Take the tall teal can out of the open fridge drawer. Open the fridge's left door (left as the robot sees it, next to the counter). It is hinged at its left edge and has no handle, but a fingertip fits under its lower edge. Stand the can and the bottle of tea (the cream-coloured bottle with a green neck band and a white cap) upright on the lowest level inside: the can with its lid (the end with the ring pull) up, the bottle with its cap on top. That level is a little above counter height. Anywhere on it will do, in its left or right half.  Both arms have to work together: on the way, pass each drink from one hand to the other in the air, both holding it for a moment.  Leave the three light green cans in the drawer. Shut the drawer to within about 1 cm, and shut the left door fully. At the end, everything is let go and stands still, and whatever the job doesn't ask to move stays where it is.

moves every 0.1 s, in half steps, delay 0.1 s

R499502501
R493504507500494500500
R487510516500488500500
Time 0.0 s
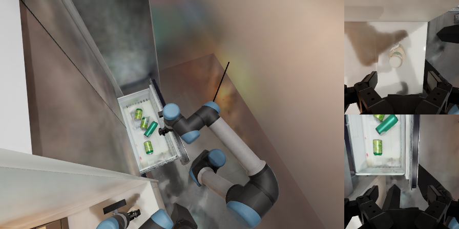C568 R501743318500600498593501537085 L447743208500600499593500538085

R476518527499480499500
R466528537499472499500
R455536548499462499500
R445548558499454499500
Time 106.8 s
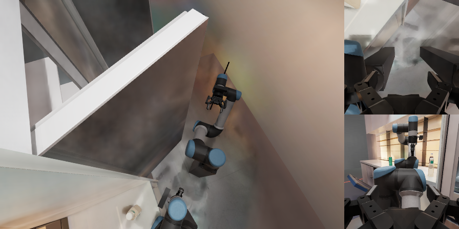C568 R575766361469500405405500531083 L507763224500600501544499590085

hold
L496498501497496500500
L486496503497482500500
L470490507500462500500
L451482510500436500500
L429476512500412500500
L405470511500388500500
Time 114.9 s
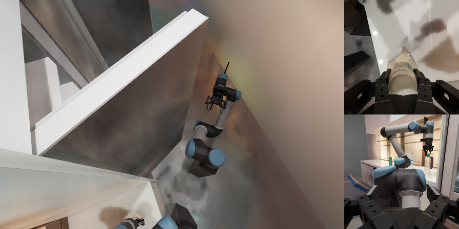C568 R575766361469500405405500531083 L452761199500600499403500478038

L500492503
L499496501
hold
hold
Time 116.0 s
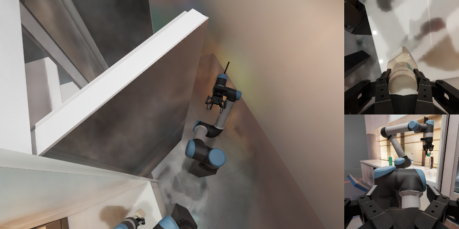C568 R575766361469500405405500531083 L453759202500600500402500482038

L577462610500560500490
L600454624500570500490
L624448631500580500490
L645444632500588500490
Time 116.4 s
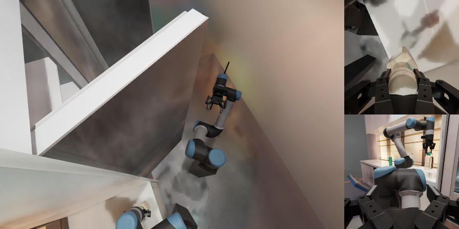C568 R575766361469500405405500531083 L461755214500600500400500503038

L666440625500594500490
L682438612500600500490
L694436596500602500490
L701436575500602500490
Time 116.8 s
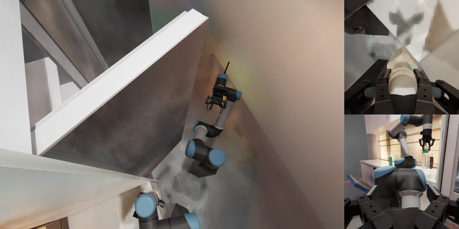C568 R575766361469500405405500531083 L480748230500600500409500541038

L703436554500600500490
L697438534500598500490
L687442516500592500490
L671448500500586500490
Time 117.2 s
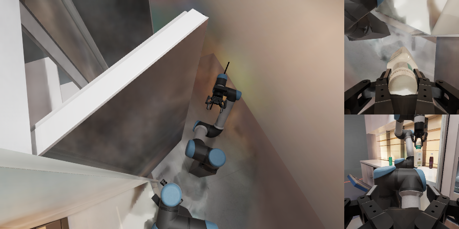C568 R575766361469500405405500531083 L504741238500600500433500574038

L651454489500576500490
L627460482500566500490
L602468480500554500490
L572476481500538500490
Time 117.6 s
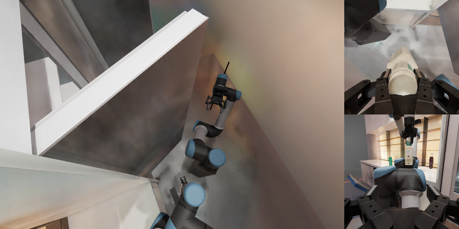C568 R575766361469500405405500531083 L525735237500600500464500593038

L545484486500524500490
L525490491500514500490
L511494494500508500490
L506498497
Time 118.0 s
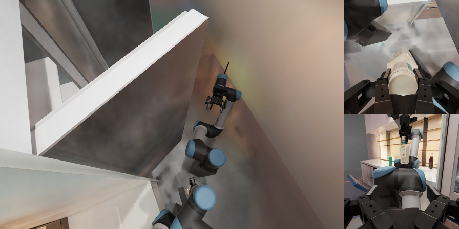C568 R575766361469500405405500531083 L530733236500600500473500596038

hold
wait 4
L503496506
L514484523500496500490
L530468549500494500490
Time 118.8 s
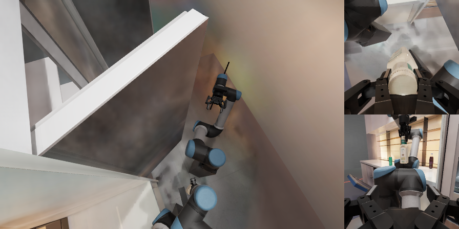C568 R575766361469500405405500531083 L530733236500600500474500597038

L549452585500490500490
L569438624500484500490
L589432663500480500490
L606434703500478500490
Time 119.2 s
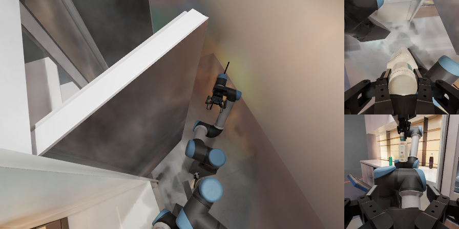C568 R575766361469500405405500531083 L536727244500600500471500596038

L618444740500474500490
L592464695500480500490
L596482716500478500490
L595504737500476500490
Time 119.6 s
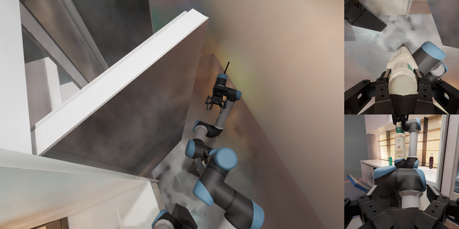C568 R575766361469500405405500531083 L550719272500600500462500592038

L575508692500480500490
L579528719500478500490
L578552737500478500490
L559548693500482500490
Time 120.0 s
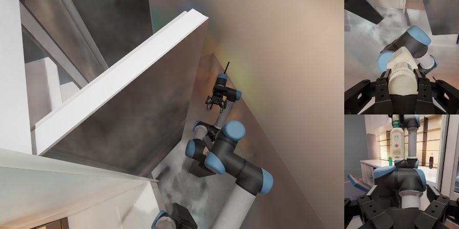C568 R575766361469500405405500531083 L559720294500600500455500589038

L558570712500480500490
L552590717500480500490
L548610727500478500490
L535592678500482500490
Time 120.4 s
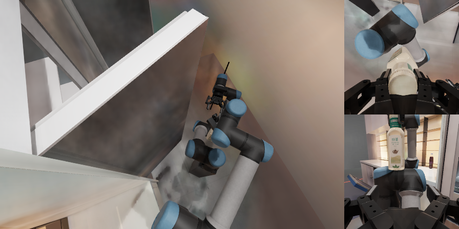C568 R575766361469500405405500531083 L567727319500600500448500586038

L528600668500482500490
L519598648500484500490
L514594631500486500490
L508578603500488500490
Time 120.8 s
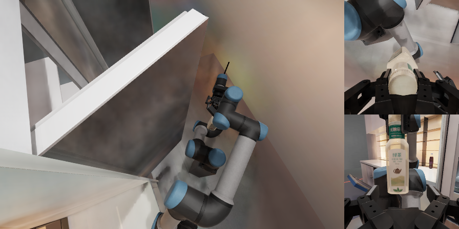C568 R575766361469500405405500531083 L571739340500600500443500582038

L503556571500492500490
L499534544
L497520525
L496512516
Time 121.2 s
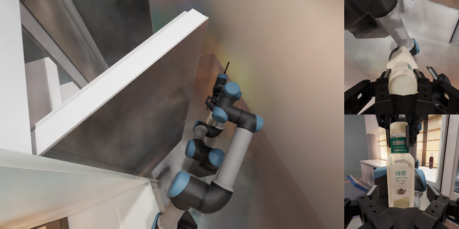C568 R575766361469500405405500531083 L573746350500600500440500580038

L494508509
L494506506
L496504504
L497502503
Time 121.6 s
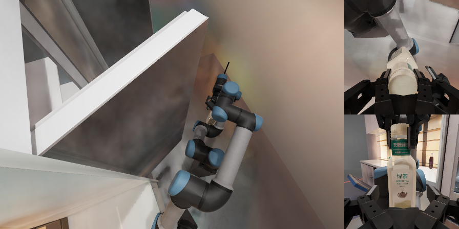C568 R575766361469500405405500531083 L572747351500600500440500580038

hold
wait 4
R497498489
R491498477
R488498466
